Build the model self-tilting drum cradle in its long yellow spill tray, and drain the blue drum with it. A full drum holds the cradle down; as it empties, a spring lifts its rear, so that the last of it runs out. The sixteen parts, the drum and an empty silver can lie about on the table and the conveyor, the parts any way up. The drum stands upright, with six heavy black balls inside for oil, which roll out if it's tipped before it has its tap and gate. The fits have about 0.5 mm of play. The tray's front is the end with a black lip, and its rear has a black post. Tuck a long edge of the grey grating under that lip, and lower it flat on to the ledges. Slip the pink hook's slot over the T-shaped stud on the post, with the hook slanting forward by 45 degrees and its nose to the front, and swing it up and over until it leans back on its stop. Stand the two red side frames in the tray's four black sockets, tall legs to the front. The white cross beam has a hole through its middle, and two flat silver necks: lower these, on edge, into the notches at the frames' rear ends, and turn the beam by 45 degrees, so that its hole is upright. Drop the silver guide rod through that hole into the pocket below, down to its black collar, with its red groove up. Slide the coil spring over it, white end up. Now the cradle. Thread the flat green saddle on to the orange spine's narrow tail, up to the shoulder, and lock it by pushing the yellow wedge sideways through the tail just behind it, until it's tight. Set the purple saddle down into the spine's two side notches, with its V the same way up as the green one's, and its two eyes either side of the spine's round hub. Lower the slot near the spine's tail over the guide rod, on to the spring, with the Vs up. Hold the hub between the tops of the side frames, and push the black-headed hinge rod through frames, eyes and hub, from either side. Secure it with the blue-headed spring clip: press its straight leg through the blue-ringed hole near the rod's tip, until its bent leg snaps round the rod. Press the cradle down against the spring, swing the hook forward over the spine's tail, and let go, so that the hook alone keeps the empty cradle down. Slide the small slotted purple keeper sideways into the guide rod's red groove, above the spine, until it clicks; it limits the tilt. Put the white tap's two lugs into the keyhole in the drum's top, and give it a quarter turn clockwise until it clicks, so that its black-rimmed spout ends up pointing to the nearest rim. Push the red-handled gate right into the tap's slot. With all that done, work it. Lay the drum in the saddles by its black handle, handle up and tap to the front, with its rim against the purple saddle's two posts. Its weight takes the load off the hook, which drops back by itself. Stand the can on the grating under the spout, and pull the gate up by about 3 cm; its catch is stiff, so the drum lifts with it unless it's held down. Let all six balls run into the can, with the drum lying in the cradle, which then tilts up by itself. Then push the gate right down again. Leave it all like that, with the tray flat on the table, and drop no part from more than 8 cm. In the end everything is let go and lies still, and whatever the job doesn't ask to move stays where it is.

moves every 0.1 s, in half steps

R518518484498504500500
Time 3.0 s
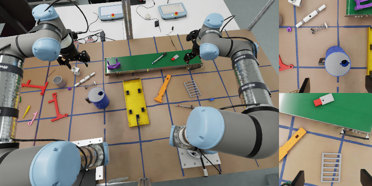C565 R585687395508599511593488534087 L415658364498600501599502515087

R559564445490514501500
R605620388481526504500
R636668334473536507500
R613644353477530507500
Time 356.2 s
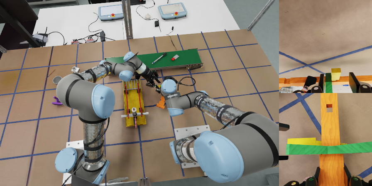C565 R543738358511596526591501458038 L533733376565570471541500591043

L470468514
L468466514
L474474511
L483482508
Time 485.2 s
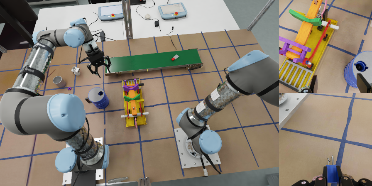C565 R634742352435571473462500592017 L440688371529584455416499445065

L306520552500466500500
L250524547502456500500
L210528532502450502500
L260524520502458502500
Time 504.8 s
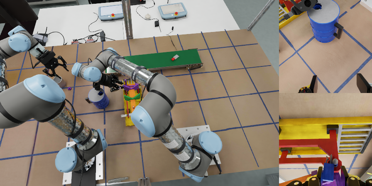C565 R466718368568573508489500599032 L374694376543585470444499417066

R468468496
R466464496
R466464496
R474472497
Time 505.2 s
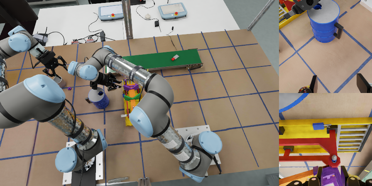C565 R463714368568573508489500599032 L374694376543585470444499417065

R482482498
R488490499
R494494497
R496496498
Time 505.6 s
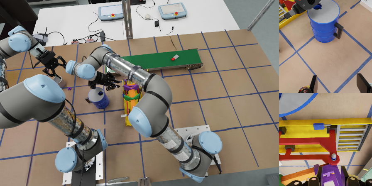C565 R461713368568573508489500599032 L374694376543585470444499417065

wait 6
R495502507497500506500
R479502526494498517500
R455502555489496539500
R428492592487490559500
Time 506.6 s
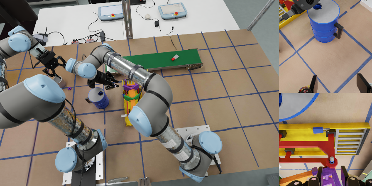C565 R459713370563577506488502599032 L374694376543585470444499417065

R406476627486482579500
R390456654491474590500
R387434665497466590500
R397422661504464583500
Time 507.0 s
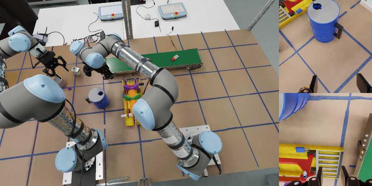C565 R448711383537593505481502598032 L374694376543585470444499417065

R419426631508470565500
R448442590507478543500
R471462555507486525500
R486476531504492513500
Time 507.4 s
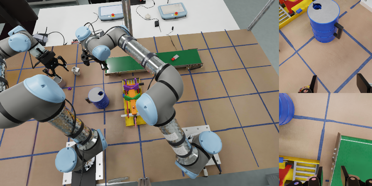C565 R439703398511599511469493595032 L374694376543585470444499417065

R494486515503496506500
R499492508
R499496506
R502498502
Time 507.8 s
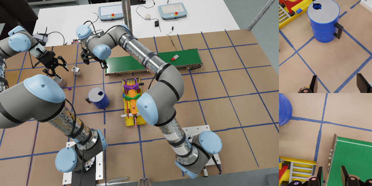C565 R438702400509599512468492594032 L374694376543585470444499417065

hold
hold
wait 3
R506508499494500499500
R525528497484502496500
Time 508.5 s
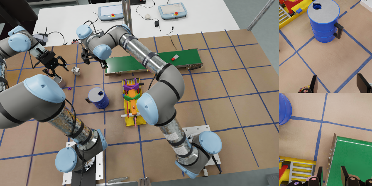C565 R438702400509599511468492595032 L374694376543585470444499417065

R552556490467504494500
R581586484447508491500
R608606471426512493500
R628610460410518495500
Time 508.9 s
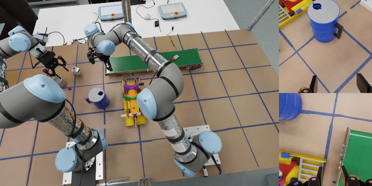C565 R447710398512599492471511595032 L374694376543585470444499417065

R637600451397524499500
R636582444393532503500
R626558447392538509500
R611534453398542511500
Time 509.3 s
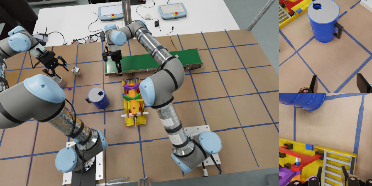C565 R464721391508586450482551584032 L374694376543585470444499417065

R589514465410544513500
R569500478424540513500
R548494488444532511500
R529494496463522507500
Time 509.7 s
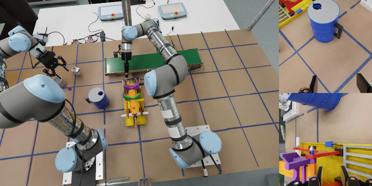C565 R473722388494565424491575565032 L374694376543585470444499417065

R514496500479512503500
R506500501490506503500
R502502500494502501500
hold
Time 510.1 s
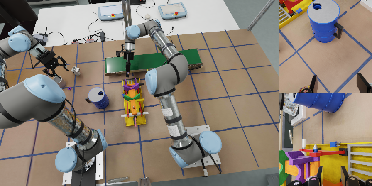C565 R474721388490560420492579560032 L374694376543585470444499417065

hold
hold
hold
hold
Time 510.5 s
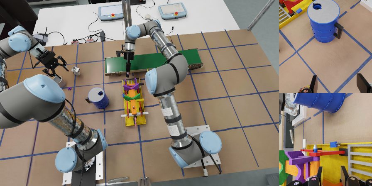C565 R474722388490559420492580560032 L374694376543585470444499417065

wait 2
L506504503
L519512510500494504500
L542522521499488508500
L570536535500480512500
L599546547502474516500
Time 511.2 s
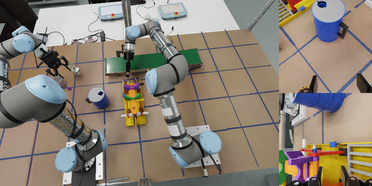C565 R474722388490559420492580560032 L378697378542586472448497415065

L626554554504466519500
L650562557505460521500
L670564556506456519500
L688564548506452517500
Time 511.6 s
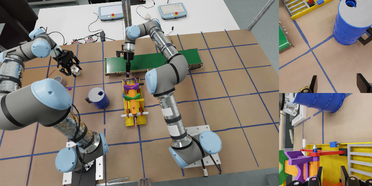C565 R474722388490559420492580560032 L394704385538590480462495408065

L697562539506450513500
L700556527507450509500
L695550516507454505500
L683542505508458503500
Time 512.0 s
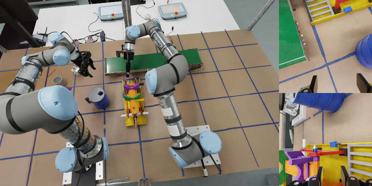C565 R474722388490559420492580560032 L418711389537592490482496402065

L661534498506462501500
L634526493506470499500
L600518492504476499500
L565512492502486498500
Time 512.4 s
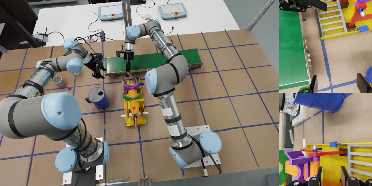C565 R474722388490559420492580560032 L435715389538593497496499400065

L539506495502492498500
L521502497
L510500497
L504500499
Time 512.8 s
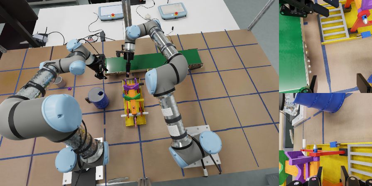C565 R474722388490559420492580560032 L438716389538592499498499400065

hold
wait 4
L511508489500498500500
L537528460500492498500
L571554418500484496500
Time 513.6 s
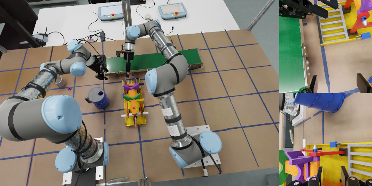C565 R474722388490559420492580560032 L440717387539592499499500400065

L600578373503476494500
L619592339503472492500
L616590327501472492500
L596574347501476492500
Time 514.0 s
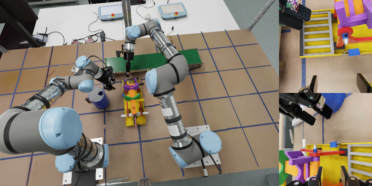C565 R474722388490559420492580560032 L453727370541591504510500400065

L566550389501484494500
L539530430500490496500
L521516464
L508508483
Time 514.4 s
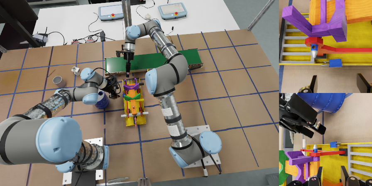C565 R474722388490559420492580560032 L459731359543590507515500401065

L503504492
hold
hold
hold
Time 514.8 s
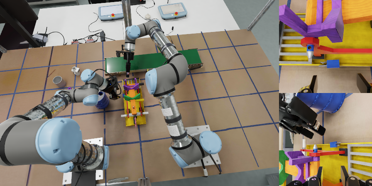C565 R474722388490559420492580560032 L459732358543590507516500401065

hold
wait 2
L500498504
hold
hold
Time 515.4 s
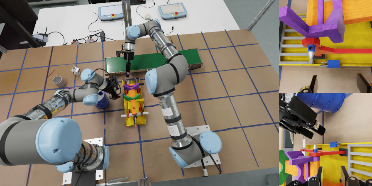C565 R474722388490559420492580560032 L459732359543590507516500401065

hold
hold
hold
L504510500500500500474
L508520501500500500474
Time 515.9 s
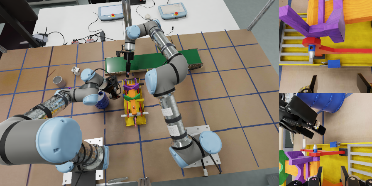C565 R474722388490559420492580560032 L459732359543590507516500401065

L510520501500500500474
L512524500
L514526500500500500486
L514526500
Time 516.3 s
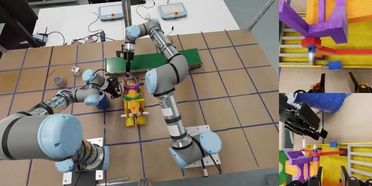C565 R474722388490559420492580560032 L460734360543590507516501401040

L514526500
L512526500
L512524500
L512522500
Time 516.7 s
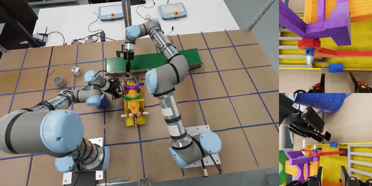C565 R474722388490559420492580560032 L462737360543590507516501401040

L510518499
L508516499
L508514499
L506514497
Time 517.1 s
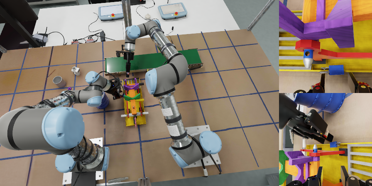C565 R474722388490559420492580560032 L463739360543590507516501401040

L506514497
L506512497
L506512499
L506510499
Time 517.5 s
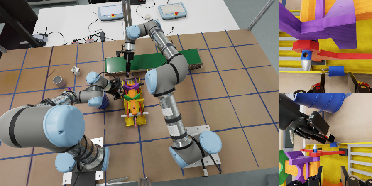C565 R474722388490559420492580560032 L463741360543590507516501401040

L506510499
L506508499
L506508499
L506508499
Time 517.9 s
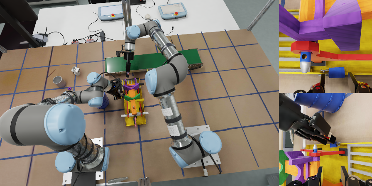C565 R474722388490559420492580560032 L464742360543590507516501401040

L504508499
L504508499
L504508499
L504508497
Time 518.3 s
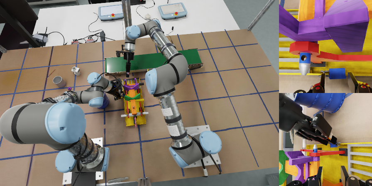C565 R474722388490559420492580560032 L464742360543590507516501401040

L504508497
L504508497
L504506497
L504504499
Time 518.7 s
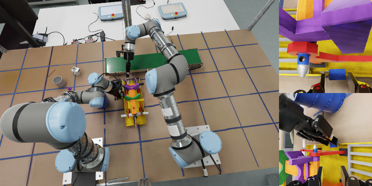C565 R474722388490559420492580560032 L465743360543590507516501401040

L502504498
L502502498
hold
hold
hold
hold
hold
L500502500
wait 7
L500500500500500502460
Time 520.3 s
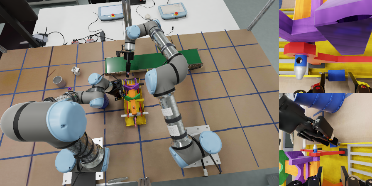C565 R474722388490559420492580560032 L465744360543590507516501401040

L500500500500500502460
L500500500500500502460
hold
L500498502500500500471
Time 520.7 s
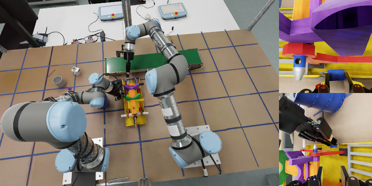C565 R474722388490559420492580560032 L465744360542591507516500401027

L500498502500500500473
L500498500500500500473
L500500500500500500473
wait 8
L498492500
L496486500
L490476499
L486466498
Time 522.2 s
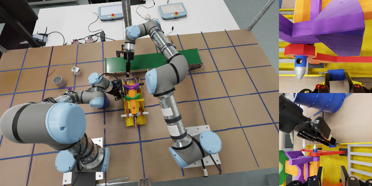C565 R474722388490559420492580560032 L465743360542591507516500401027

L482460500
L486466500
L484466500
L482464500
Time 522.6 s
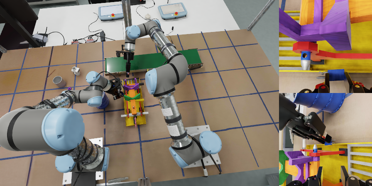C565 R474722388490559420492580560032 L463739359542591507516500401027

L480460498
L480460498
L480458498
L478458499
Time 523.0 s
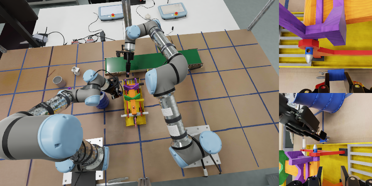C565 R474722388490559420492580560032 L461734359542591507516500401027

L478456499
L480460500
L484468500
L490480501
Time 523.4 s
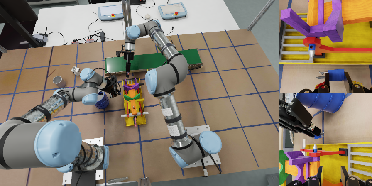C565 R474722388490559420492580560032 L458729359542591507516500401027

L494488501
L496494501
L498496502
hold
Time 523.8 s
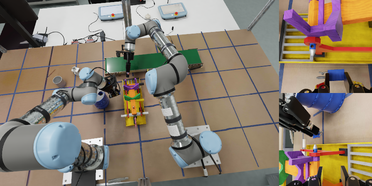C565 R474722388490559420492580560032 L458728359542591507516500401027

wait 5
L498496504502502500490
L490486513504508500490
L480472528510518501490
L470454545514530504490
L459436557520542504490
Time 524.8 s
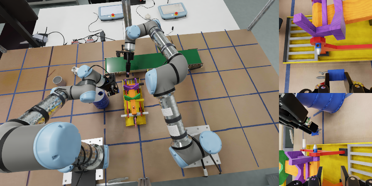C565 R474722388490559420492580560032 L456726361542591507511503401027

L447420568524550505490
L439408571528556505490
L435400570528560505490
L436398565528558505490
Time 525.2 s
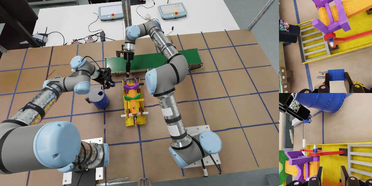C565 R474722388490559420492580560032 L449715370542591508487514402027

L440404557526554505490
L448416546522546505490
L460436533516536504490
L473458521512524503490
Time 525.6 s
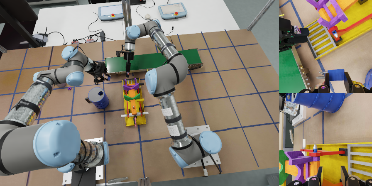C565 R474722388490559420492580560032 L443705376541591508467523408027

L484476512506514503490
L491488505504506502490
L496494501
hold
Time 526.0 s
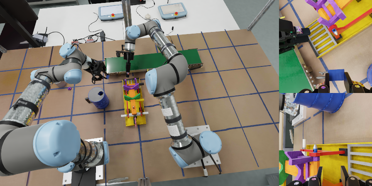C565 R474722388490559420492580560032 L441702377541591508463524410027

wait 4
L483514504498502500490
L438544510493506505490
L373590516485512510490
L303636514476520513490
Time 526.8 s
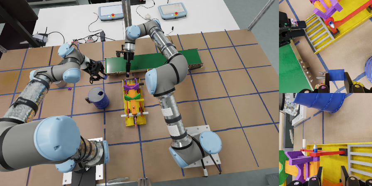C565 R474722388490559420492580560032 L434707378539592505461521411027

L326620508478518511490
L289646492473522509490
L268660469469526504490
L312630469476522501490
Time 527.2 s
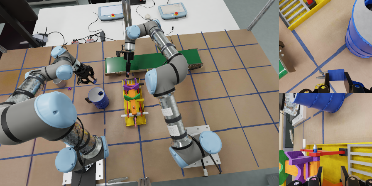C565 R474722388490559420492580560032 L409724378534594492452510413027

L305636451474524497490
L324624442475524493490
L352606445479520493490
L395576457485514494490
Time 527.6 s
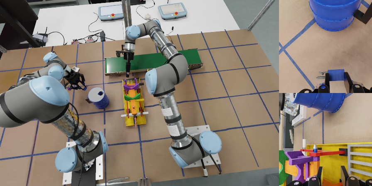C565 R474722388490559420492580560032 L388738373534592479444502417027

L435548472491508495490
L466526484494504497490
L485514492
L493506495
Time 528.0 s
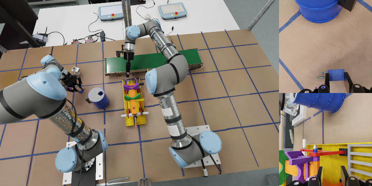C565 R474722388490559420492580560032 L382743370535591476442501419027

L496504498
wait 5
L502504500
L502510500
L502514500
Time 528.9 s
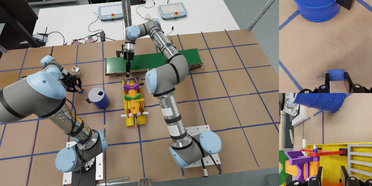C565 R474722388490559420492580560032 L382743370535590475442500419027

L502516500
L502518498
L502516498
L502516498
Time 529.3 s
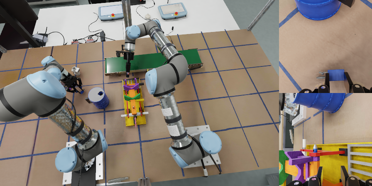C565 R474722388490559420492580560032 L382745370535590475442500419027

L502514498
L502514498
L502512498
L502512498
